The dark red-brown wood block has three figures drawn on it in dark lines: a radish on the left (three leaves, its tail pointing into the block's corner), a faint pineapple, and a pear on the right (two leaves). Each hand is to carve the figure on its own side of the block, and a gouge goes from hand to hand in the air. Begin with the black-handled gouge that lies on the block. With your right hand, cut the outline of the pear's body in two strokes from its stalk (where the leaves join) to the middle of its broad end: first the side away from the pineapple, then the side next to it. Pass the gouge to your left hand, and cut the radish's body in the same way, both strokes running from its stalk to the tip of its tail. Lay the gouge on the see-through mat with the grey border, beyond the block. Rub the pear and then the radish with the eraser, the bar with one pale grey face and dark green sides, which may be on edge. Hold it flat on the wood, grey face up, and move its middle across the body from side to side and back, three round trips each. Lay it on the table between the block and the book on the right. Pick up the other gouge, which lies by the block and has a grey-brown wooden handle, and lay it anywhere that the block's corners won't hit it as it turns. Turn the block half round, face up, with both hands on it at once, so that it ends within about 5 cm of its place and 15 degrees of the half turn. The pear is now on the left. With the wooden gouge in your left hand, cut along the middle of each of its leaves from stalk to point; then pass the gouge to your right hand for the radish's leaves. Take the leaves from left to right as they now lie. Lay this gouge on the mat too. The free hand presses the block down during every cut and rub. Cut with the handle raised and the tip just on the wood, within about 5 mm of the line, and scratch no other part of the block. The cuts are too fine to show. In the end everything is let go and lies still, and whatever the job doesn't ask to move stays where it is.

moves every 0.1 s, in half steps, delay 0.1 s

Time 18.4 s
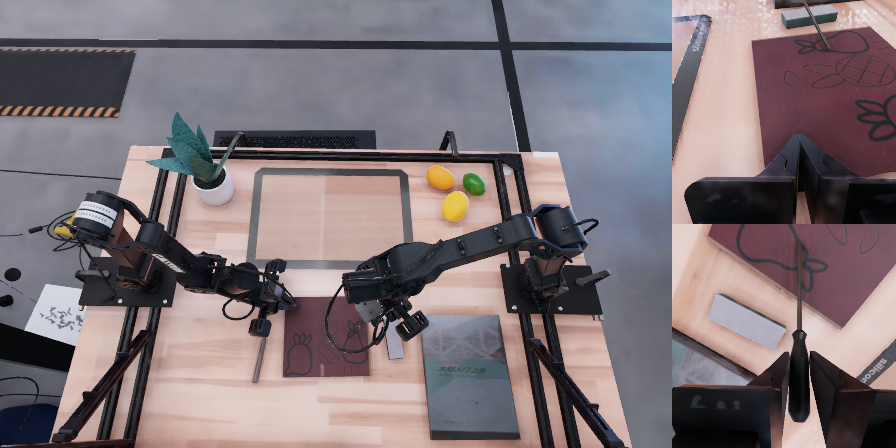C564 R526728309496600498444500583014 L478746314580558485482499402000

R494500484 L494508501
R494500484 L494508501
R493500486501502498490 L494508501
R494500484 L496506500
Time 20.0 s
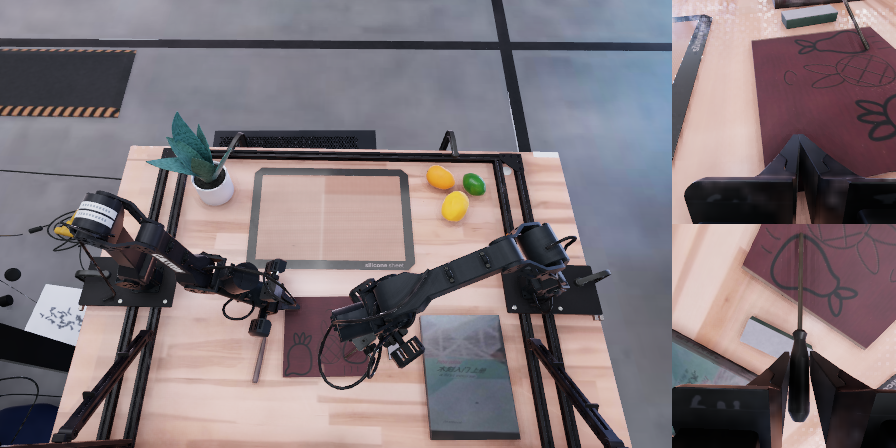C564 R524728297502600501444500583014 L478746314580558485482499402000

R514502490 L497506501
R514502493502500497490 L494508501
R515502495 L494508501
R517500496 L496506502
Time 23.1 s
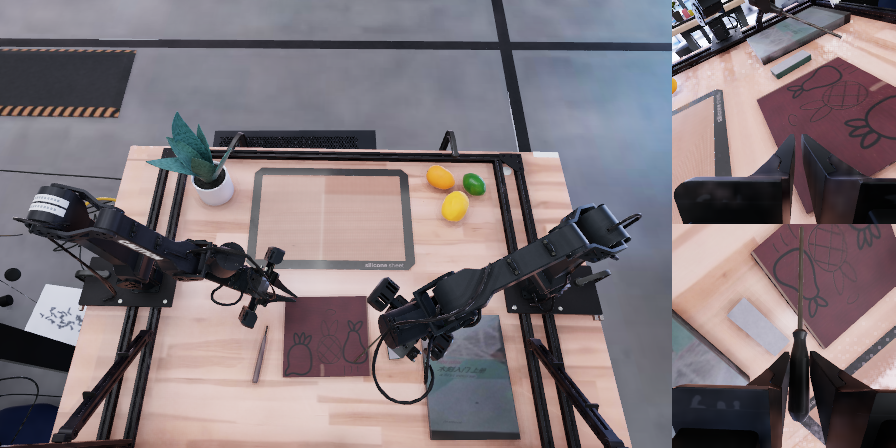C564 R528720299467594510424467556014 L479729315586544476460531414007

R467506522518450550490 L522470500548548459505
R462502518517448551490 L523470501548548459507
R460500517517448551490 L524470499548546459505
R458494514515448550490 L524470499548546459507
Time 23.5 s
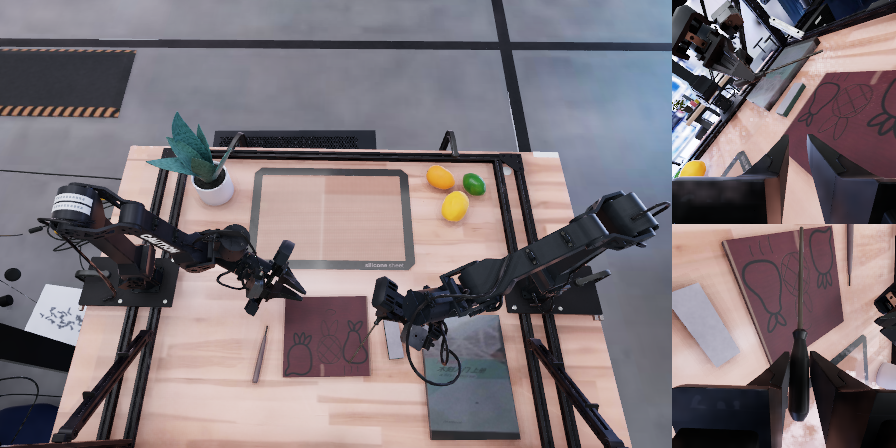C564 R521720303434575502427436522014 L483723314586530458450567446015

R456492510516448549490 L524470499548546459500
R452488505518448550490 L523470501548546459507
R450486504517448551490 L522472500548548459500
R452482500517448551490 L521472501546548461506
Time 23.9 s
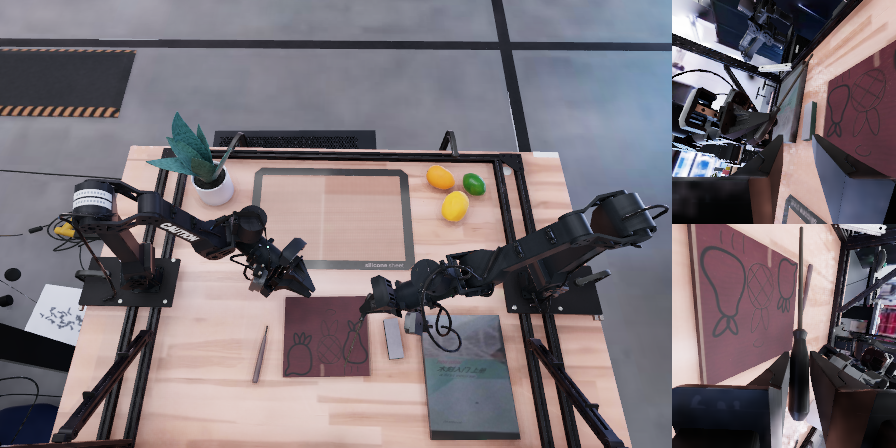C564 R512719305416550480451413491014 L488717313576523439462591486023

R452478498516448549490 L521472501546546461500
R460478496515456543490 L519476500539540465506
R467480493512462536490 L516478501534536469500
R477486492508474524490 L512484500524526477500
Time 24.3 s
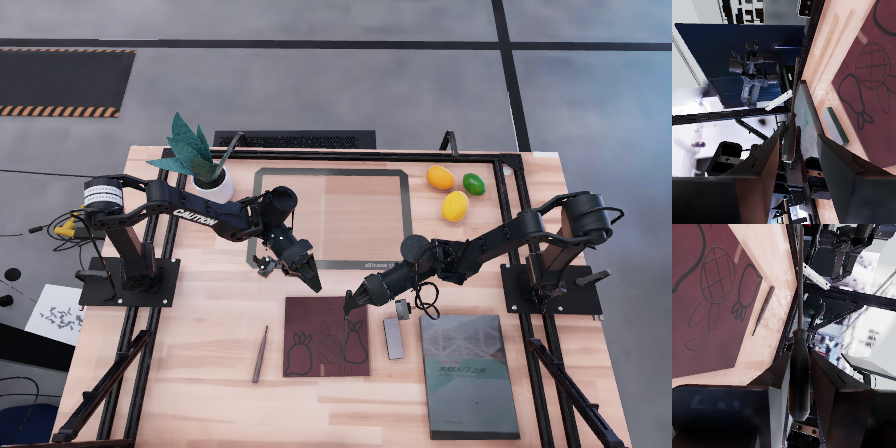C564 R504715304414526455487405471014 L491712313560524424488597522030

R484488495506482516490 L509490501517516485500
R492496497503492509490 L504496500506506494500
hold
hold
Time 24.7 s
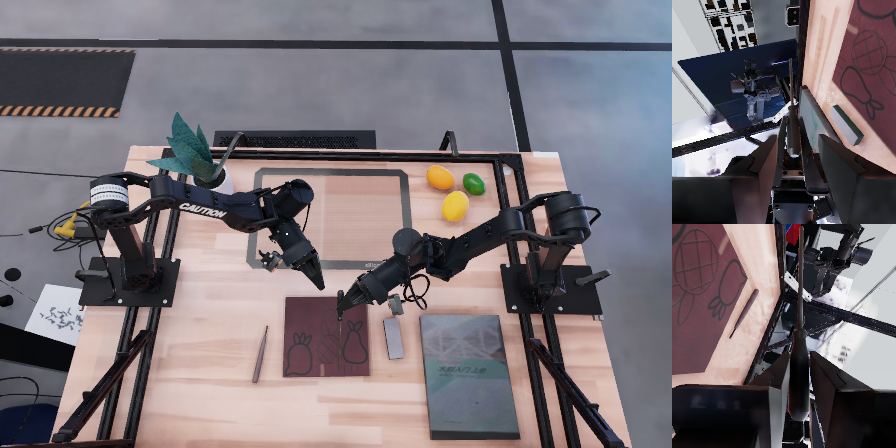C564 R501713303417518447500405467014 L493710313555526421500595532031

hold
hold
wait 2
L517504492
L535502482
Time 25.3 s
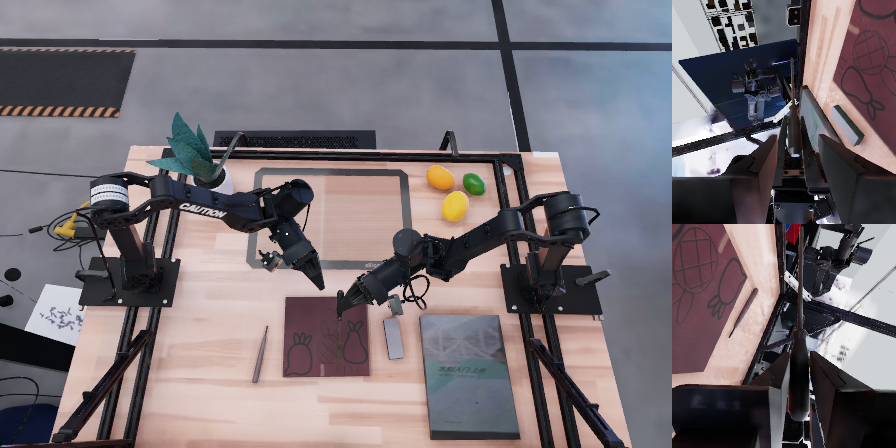C564 R501713303417518447500406467014 L493710313555526421500595531031

L537504479
L534502484
L529502488
L525498490
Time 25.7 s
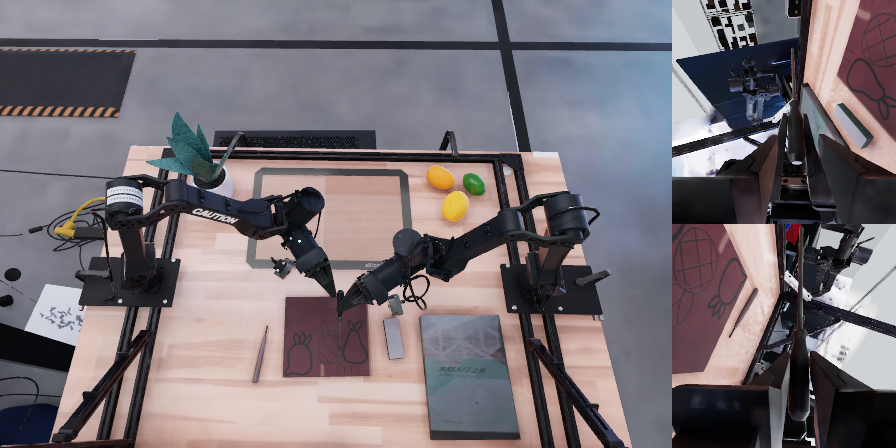C564 R501713303417518447500406467014 L500711309555526420500595531031

L515500495500500500469
L506500499500500500469
L500500500500500500481
L500498500500500500487
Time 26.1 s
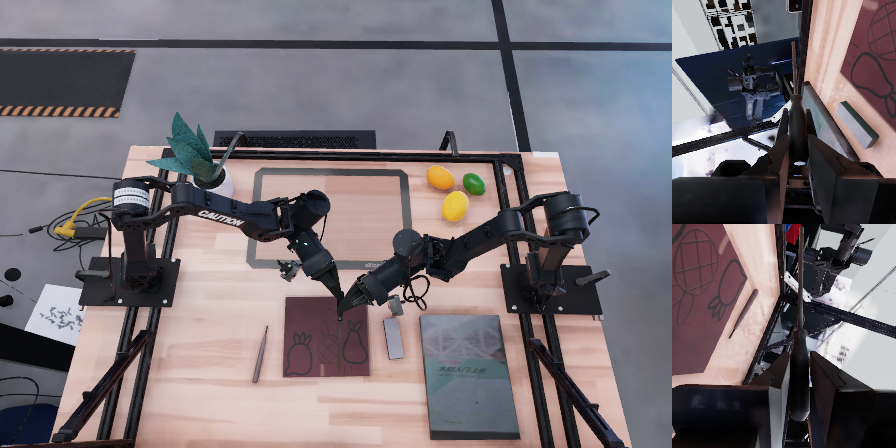C564 R501713303417518447500406467014 L502712308554527420500595531014

L500498500500500500487
L500500500500500500487
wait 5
R500498500500500500515
R500498500500500500515
R500500500500500500512
hold
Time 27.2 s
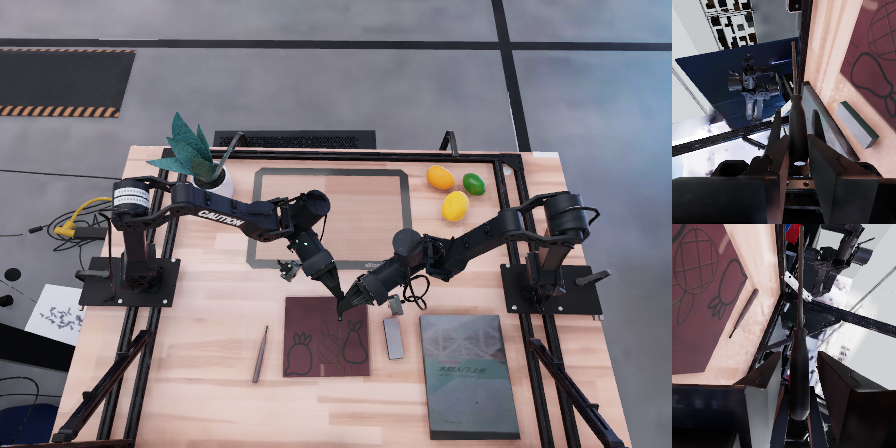C564 R501713303417518447500406467026 L502712308554527420500595531014

hold
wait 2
R519496512
R538494522
R552498533494504491500 L490504505497492508490
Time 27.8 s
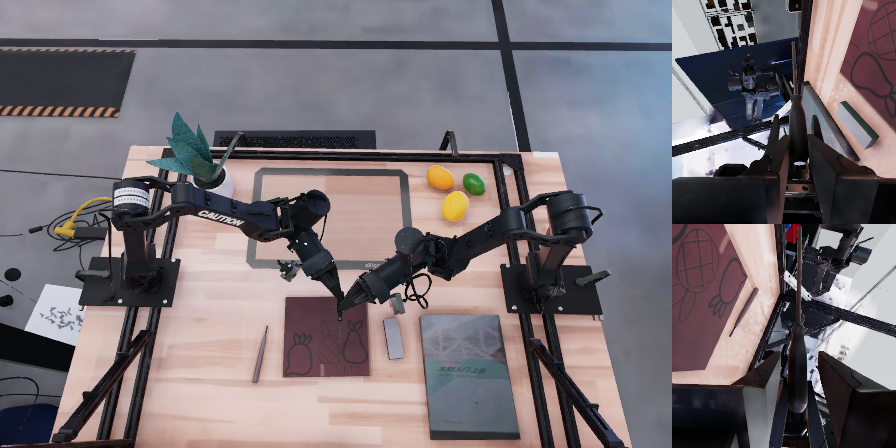C564 R503713305417518447500405467027 L502712308554527420500595531014

R557500537487508487500 L480510509495484516490
R539514525468520472495 L464518512492472528490
R519528512452528460495 L453520515490464534490
R508532503446532454493 L440522516485456542490
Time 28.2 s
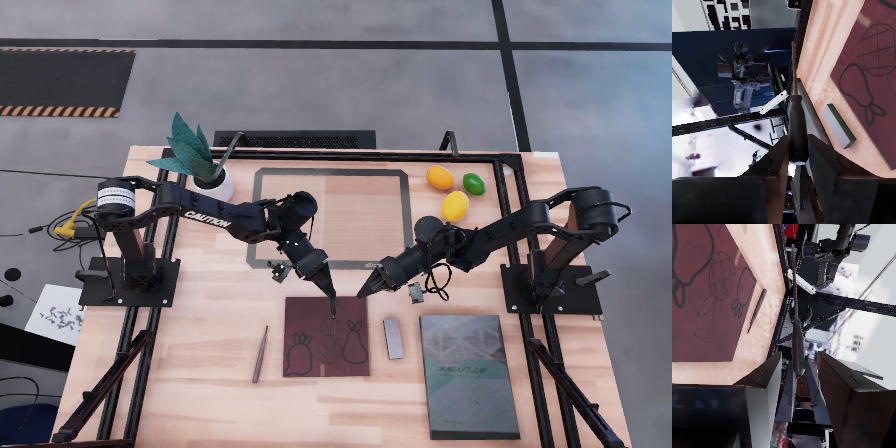C564 R511713310415521452486403482024 L497714310561532428482595527014

R508534505448534452500 L433522516483452549490
R508536505446534454493 L431518511482450550490
R510536506446534454495 L432514506482448550490
R508534505446532454493 L434508503483448549490
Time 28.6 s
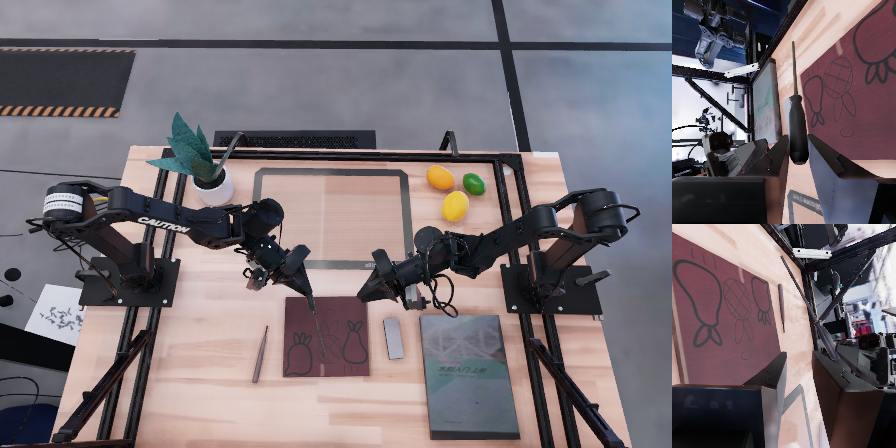C564 R512720312414533462456413524016 L484717313569548446446584506014

R508534503446532454495 L435506498484450551490
R508532503446532454495 L437502495484450551490
R508532505448534455500 L441498493482448550490
R508532505448534455500 L446492492483448549490
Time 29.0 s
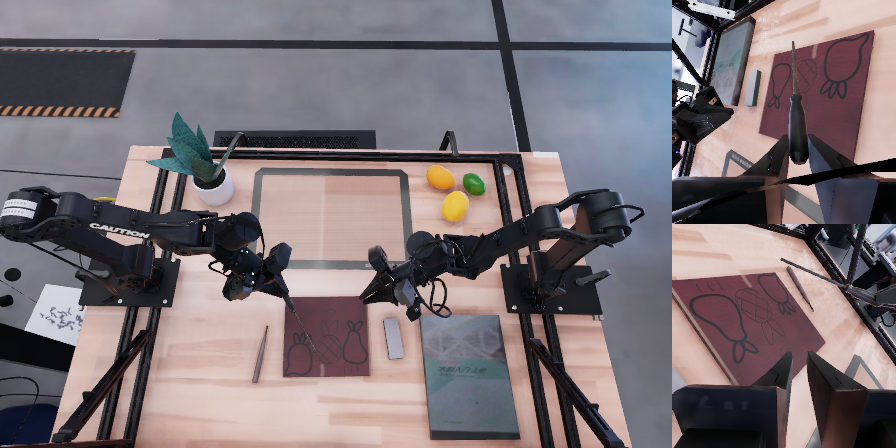C564 R514727313419548467443446563009 L472719313564568465424559474014

R508534503446534454500 L450490489483450549490
R503538502452530457492 L455484488483450549490
R499542502455526462492 L459484486482450550490
R482552503474516478500 L468484484483452549490
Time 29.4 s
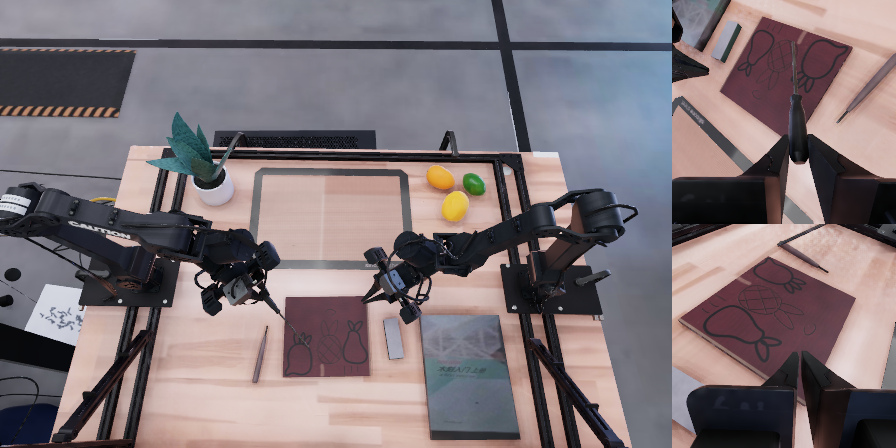C564 R515734314427559466451490586001 L462717311548585477423528442014

R468560501489506491500 L473484487485452545490
R478548500 L483492489489464536490
R494532501 L490502494493474526490
R502520501 L495520497497488512490
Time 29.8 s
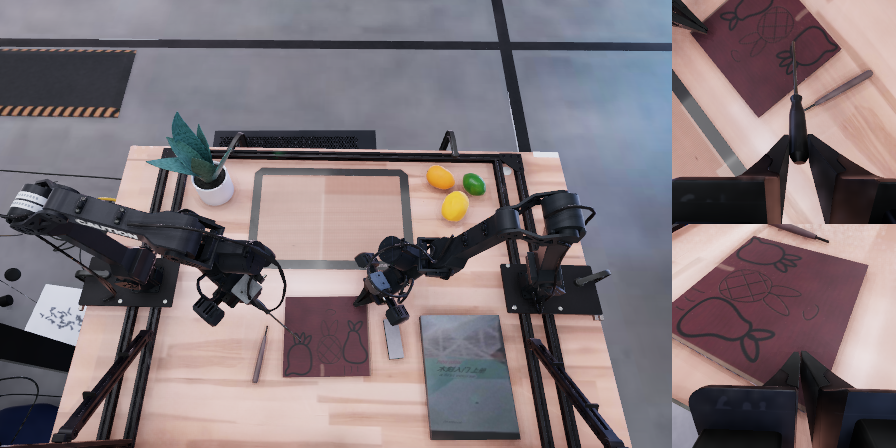C564 R511744315430561464455500589000 L457715310528594481440502420014

R504516500 L499532497497494505490
R506512499 L500538500
R506512499 L500534500
R503510499 L501518498
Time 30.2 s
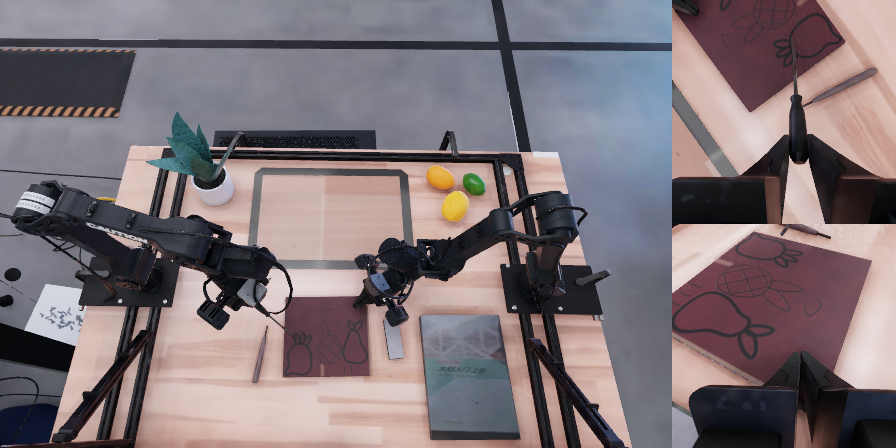C564 R510746314429560464455500589000 L457721309525595481443498418014

R504508500 L501506498
R504508500
R506508499
R506508502
R506508502
R506508499
R506508499
R506508502
R506508502 L502512501
R506508499 L504520498
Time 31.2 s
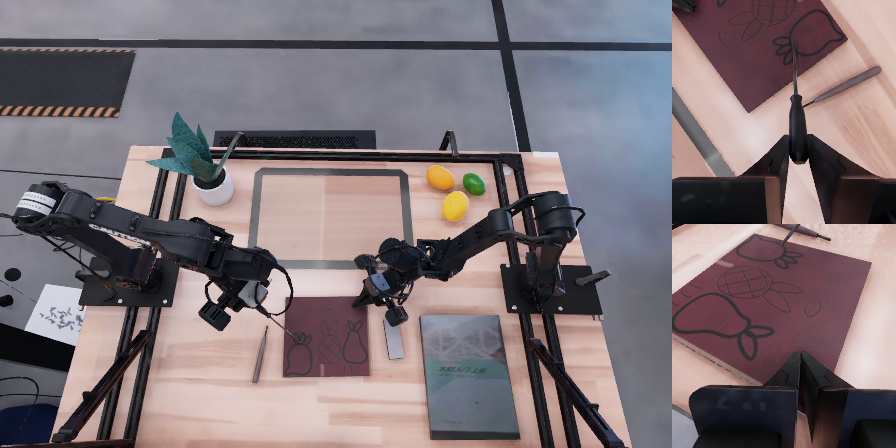C564 R510746314429560464454500589000 L457722309525595481443498418014

R506508499 L502520497
R506508502 L501512498
R506508499 L500506500
R506508499 L499504502502500504490
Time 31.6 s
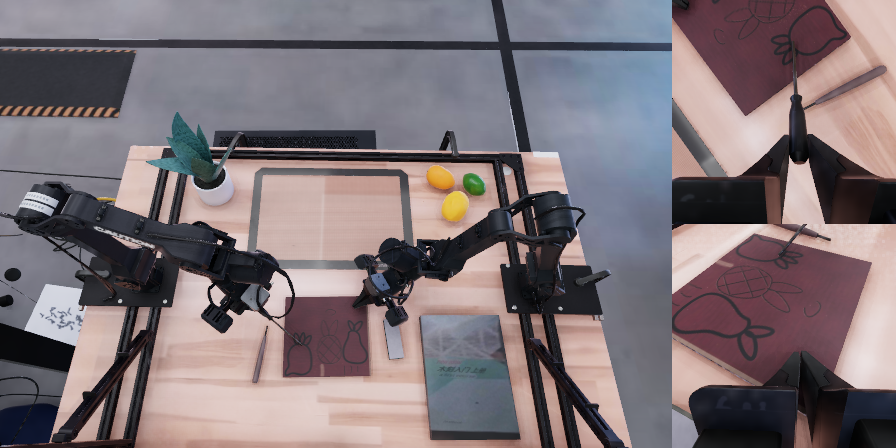C564 R510746314429560464454500589000 L458725309525595481443498418014

R506508502 L492502502
R506508502 L487502501
R506508499 L484504499
R506508499 L483502496503500502490
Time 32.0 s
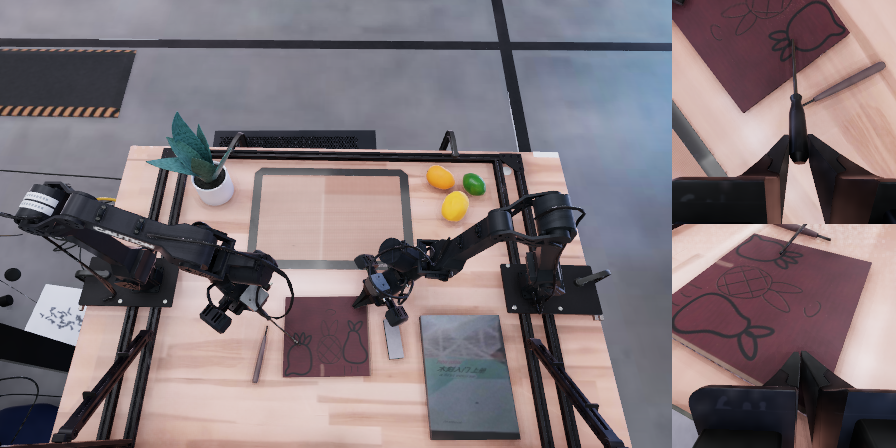C564 R510746314429560464454500589000 L456726309524595481443498418014

R506508502 L484502495
R506508502 L484502495
R504508500 L484502495501500503490
R504508498 L487502491
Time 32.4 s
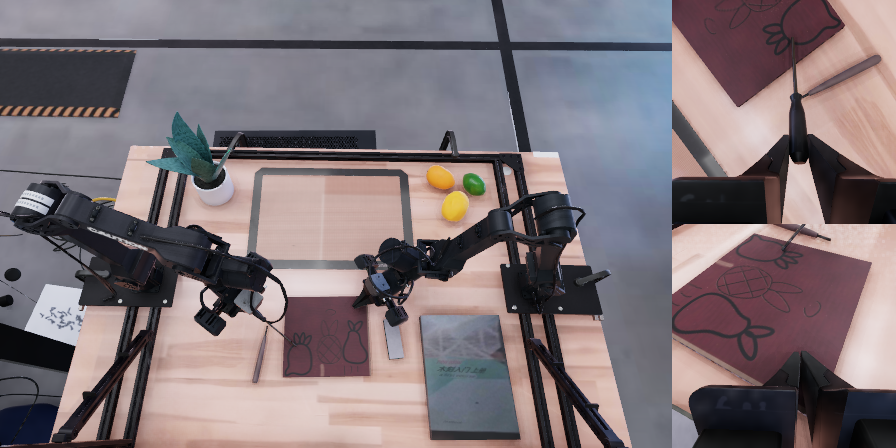C564 R510746314429560464454499589000 L454726308523596483443499418014

R506508499 L488502490501500503490
R506508502 L489502488
R506508502 L491502487502500504490
R507510500 L491502487
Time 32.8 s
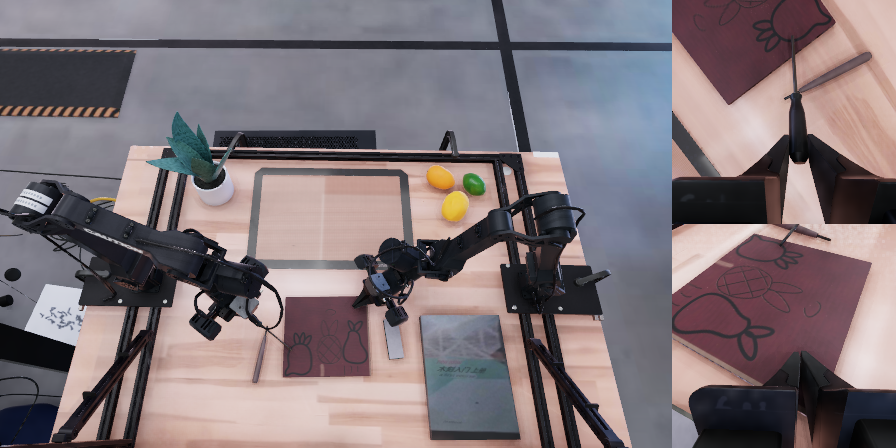C564 R510746314429560464454499589000 L451726305522596483443499418014

R506508499 L494500487
R507510500 L495500485
R504508500 L498500485501500503490
R506508499 L500500486
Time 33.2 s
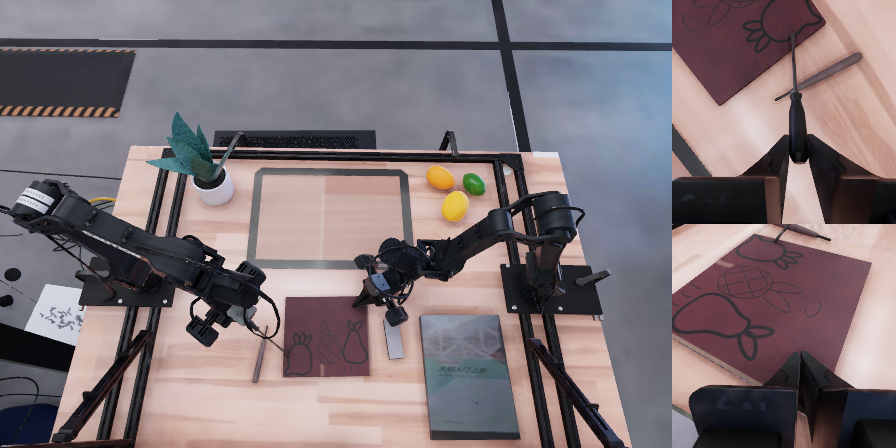C564 R510746314429560464454499589000 L450726302520596484443498418014

R504508500 L501500484
R506510502 L501502484501500503490
R506508502 L504500486
R506508499 L504500486503500502490
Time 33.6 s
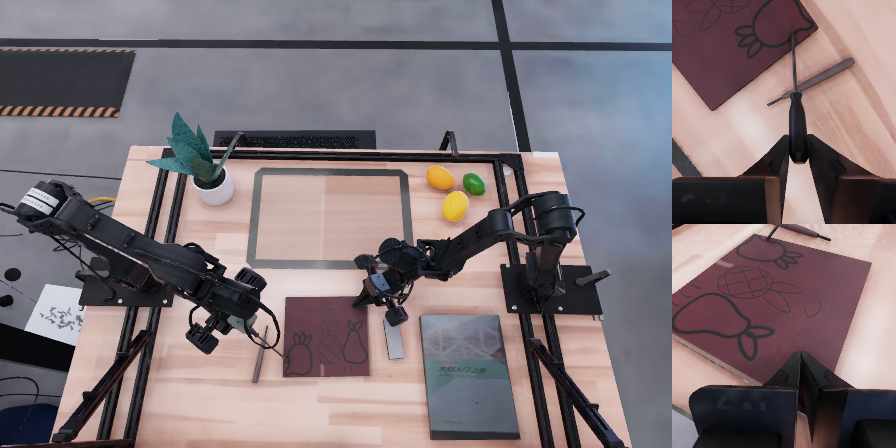C564 R510746314429560463454500589000 L451726299519597484442498418014

R506508499 L500502486
R506508499 L500500486
R506508502 L496500488501500503490
R506508502 L494500487
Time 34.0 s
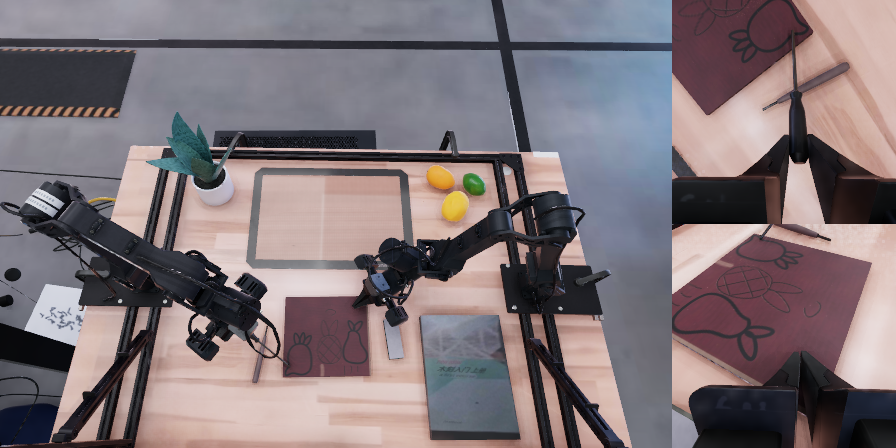C564 R510746314429560464454499589000 L451726297518597486443499418014

R506508499 L491500487
R506508499 L491500487502498501490
R506508499 L495502490
R506508502 L499500487501500503490
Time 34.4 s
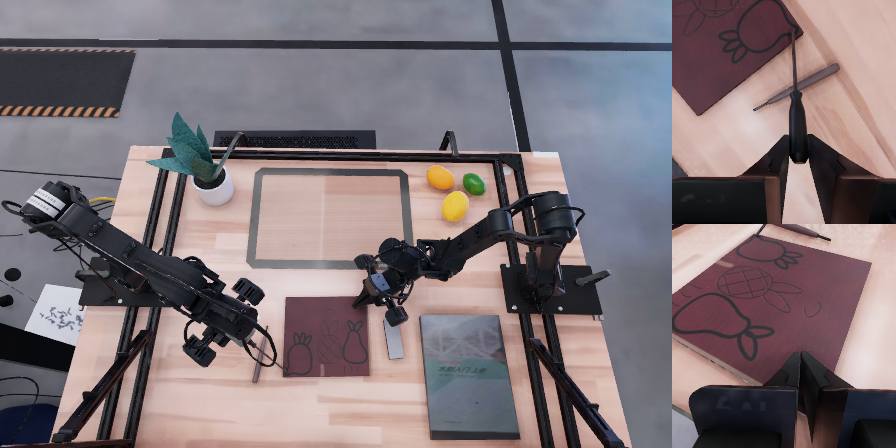C564 R510746314429560464454499589000 L450726294517597486443499418014

R506508499 L502500489
R506508499 L504500491
R506508499 L503496495
R506508502 L500488500
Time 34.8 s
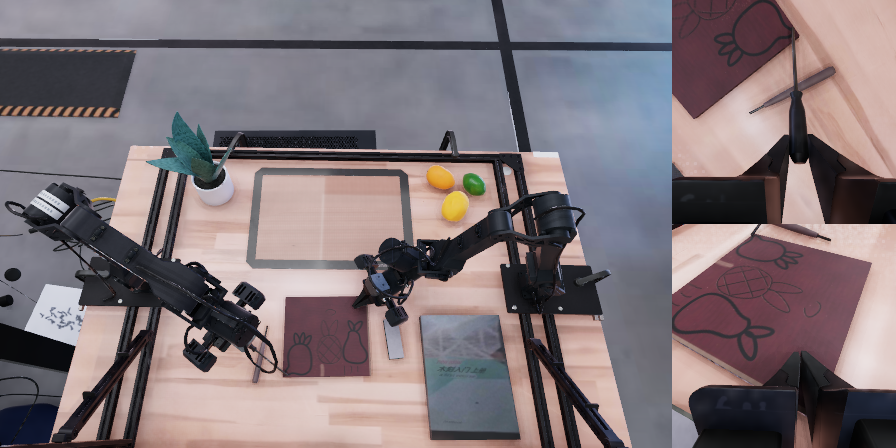C564 R510746314429560464454499589000 L450726292516598487443498418014

R506508502 L505484510
R507510500 L508484522
R507510500 L517488544503500499490
R506508499 L523492560
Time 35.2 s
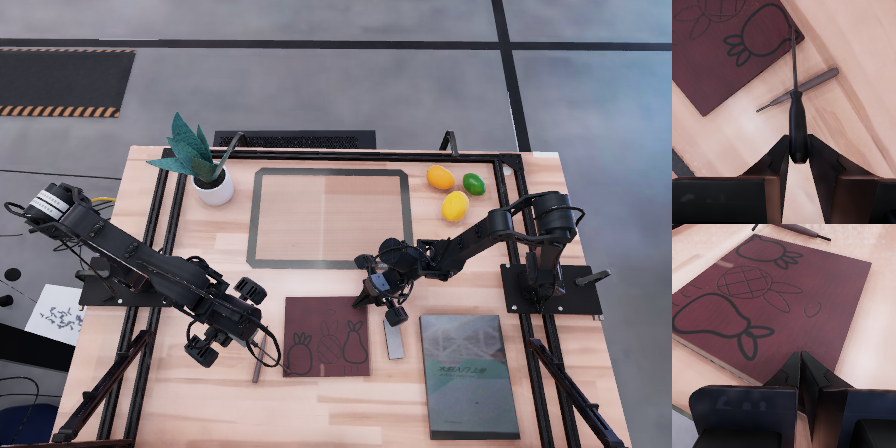C564 R510746314429560464454499589000 L451723295516598487443498418014

R506508499 L526502567
R506508499 L527506565
R506508502 L519508545
R506510502 L508508524
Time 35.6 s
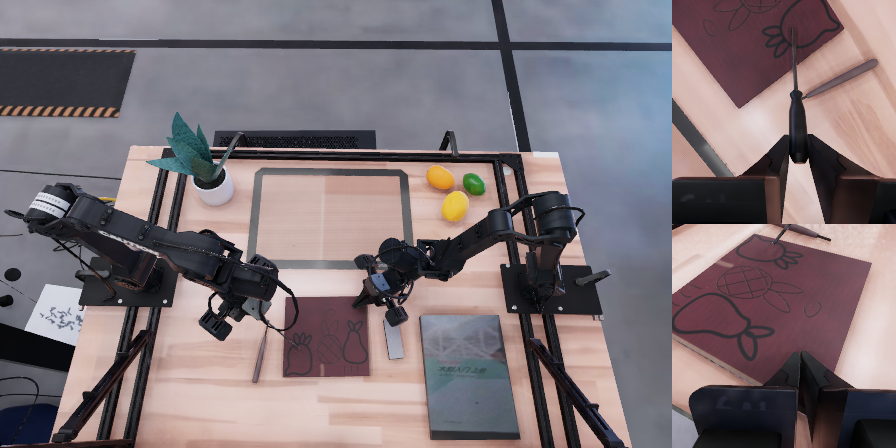C564 R510746314429560464454499589000 L457723307516598487443499418014

R506508499 L500504507
R508510498 L501502503
R506510502
R506510502
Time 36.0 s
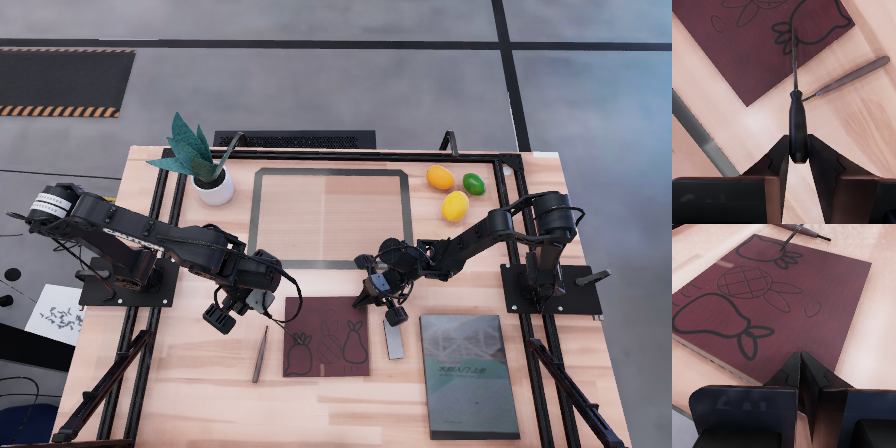C564 R510746314428560464454499589000 L457724309516598487443498418014

R507508500
R506508499
R506510502
R506508502
R507508500 L500502500502500501490
R504508500 L497502501502500504490
R504508500 L499504502
R506508499 L500508500
R506508499 L500506500502500501490
R506508502 L498504499502500504490
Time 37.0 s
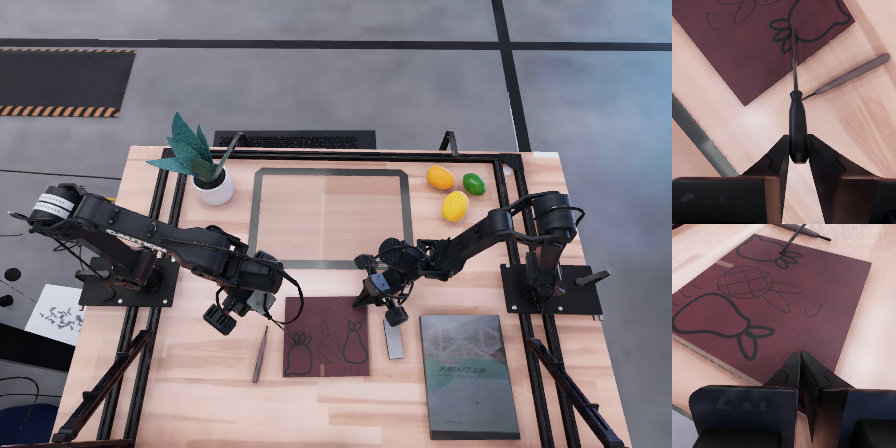C564 R510746314429560463454499589000 L457725309514598487443498418014

R506508502 L504502500
R506510502 L512500500
R506508499 L515500498503500502490
R506508499 L517500496
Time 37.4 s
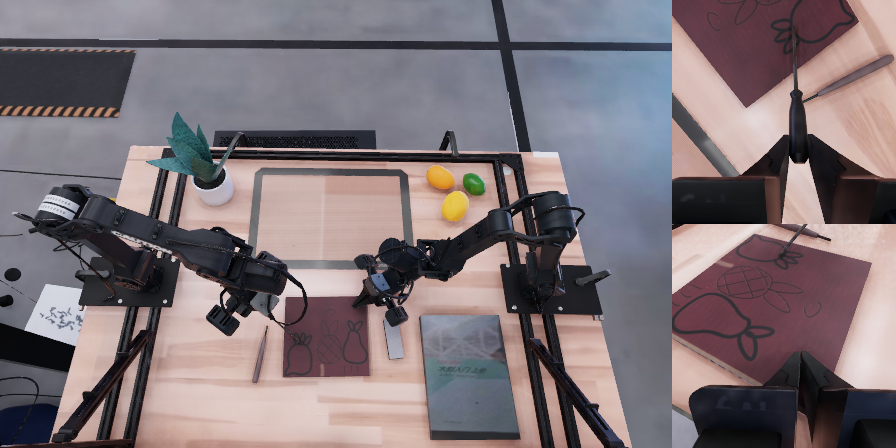C564 R510746314429560463454499589000 L459725309513599488443498418014

R506508499 L514500493
R506508502 L510500488501500503490
R506508502 L509500487
R506508502 L509500487
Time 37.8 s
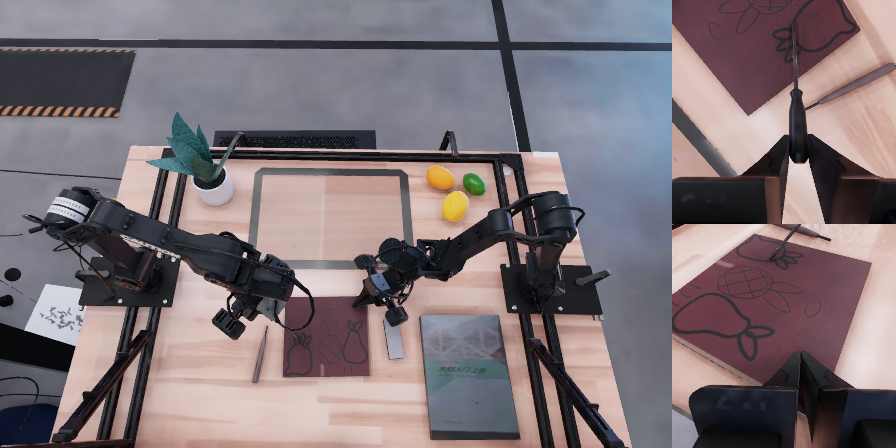C564 R510746314429560463454499589000 L461725307512599490443498418014

R506508499 L509500487
R506508499 L508500484502500501490
R504508500 L506500483
R506508502 L505500482501500503490
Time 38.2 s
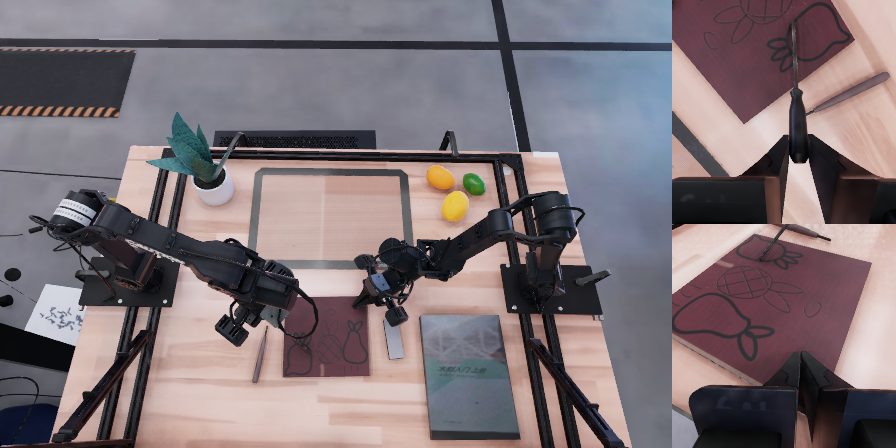C564 R510746314429560464454499589000 L463725304511599490443498418014

R506508502 L502500482
R506508499 L501500484502500504490
R506508499 L500500481
R506508502 L500500481
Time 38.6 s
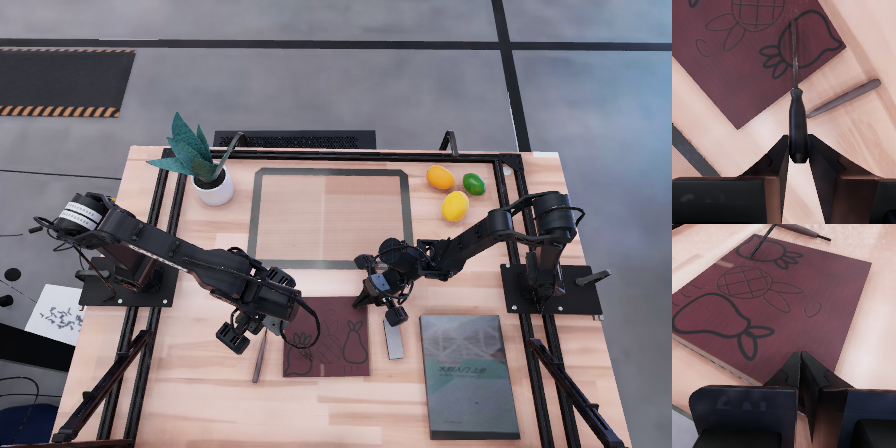C564 R510746314429560464454499589000 L463725300509599491442498418014

R506508499 L500500481
R507510500 L499500483501498503490
R506508499 L497500482
R506508502 L496500483
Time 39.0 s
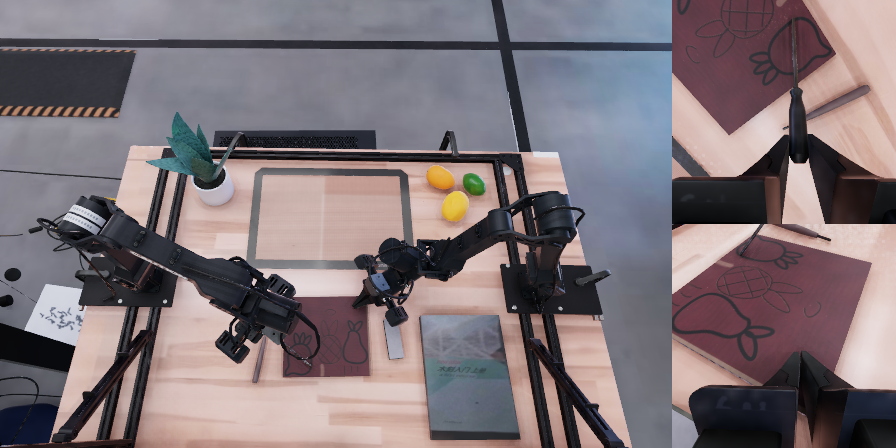C564 R510746314429560464454499589000 L463725297508599492443498418014

R506508502 L494500487503500502490
R506508499 L491500487
R506508499 L488502490
R506508502 L487502491
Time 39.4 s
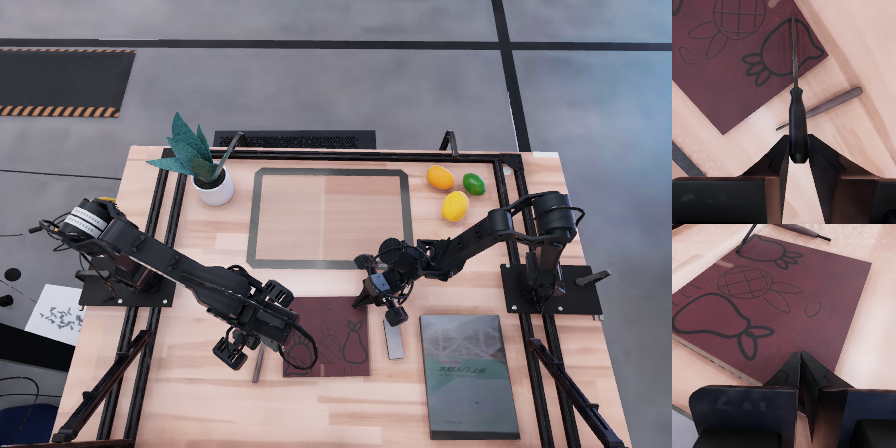C564 R510746314428560464454499589000 L462725294507600494443499418014

R506508502 L484502492501500503490
R506508502 L483500494
R507510500 L482500498501500503490
R506508499 L483502501
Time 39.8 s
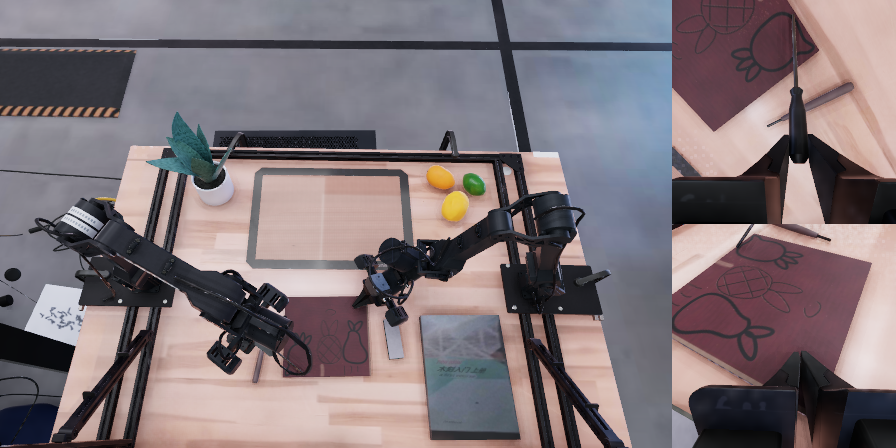C564 R510746314428560464454499589000 L459725293506600494443499418014

R507508500 L482502503502500504490
R506508502 L479500503
R506508499 L480500506
R506508499 L482500505
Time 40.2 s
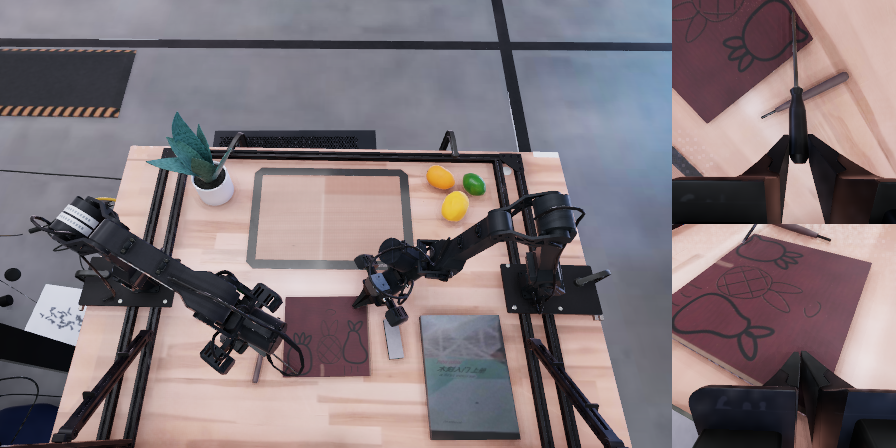C564 R510746314428560464454499589000 L456725293505600494443498418014

R506508502 L482502503501500503490
R506508502 L482502498
R506508502 L483502496503500502490
R506508499 L483500494
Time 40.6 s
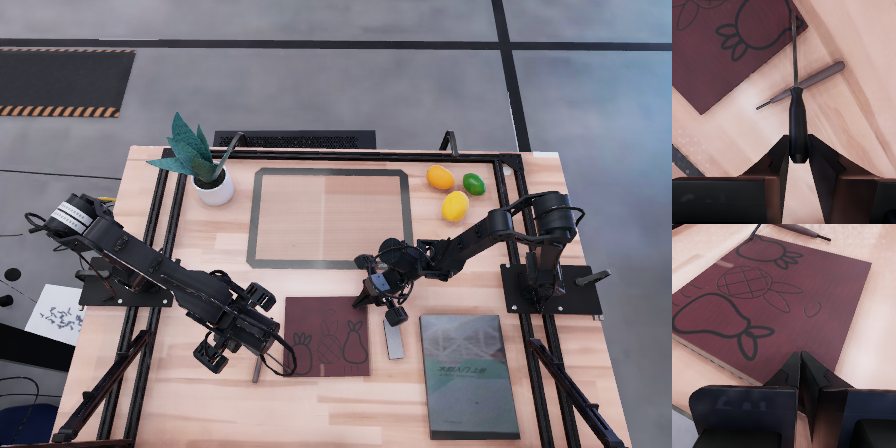C564 R510746314428560464454499589000 L452725293504600495443498418014

R506508499 L483500494
R506510502 L484502499501500503490
R507510500 L492494502
R506508499 L497488501
